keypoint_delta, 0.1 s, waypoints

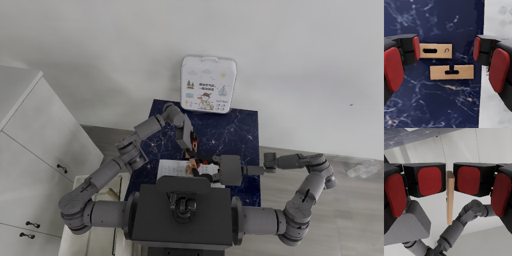R -4 1186 479, -99 9 6, -8 -25 -97, 1. L 32 1293 660, 31 95 -1, -10 2 -100, 106. Camera 1333, 1 84 54, 100 -1 0

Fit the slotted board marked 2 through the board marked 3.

R500500500500499495501501504 L498497509499500502497500502
